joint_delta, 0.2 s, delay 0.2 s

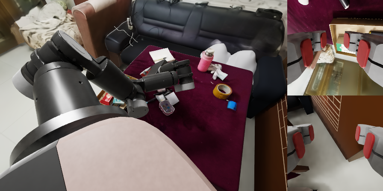R joints -108 91 -112 111 -28 -49 -154, 538 -417 40, 75 -1 -66, -1 -100 1, 106. L joints -119 -100 105 -62 42 110 50, 379 652 100, -11 68 -73, -89 -39 -23, 48. Torso joints 118. Base. Head 58 52. Camera 42 66 776, 33 52 -79, 85 -53 0

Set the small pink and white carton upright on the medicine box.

L500500500500500500500498 B519497500 E499500
